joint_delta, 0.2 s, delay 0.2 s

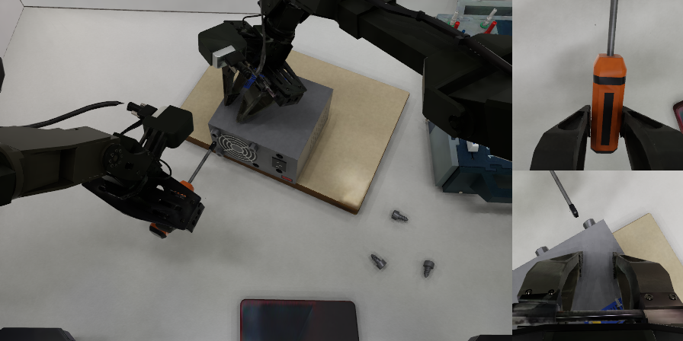R joints 26 42 -21 31 74 -107, 408 46 127, -26 44 -86, 83 56 3, 30. L joints -28 -1 48 -8 37 2, 235 144 106, 5 -12 -99, -44 -89 9, 24. Camera 22 -6 677, 44 4 -89, 2 -100 -4

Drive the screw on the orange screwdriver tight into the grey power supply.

R509507511491497501501 L657539507212566852476
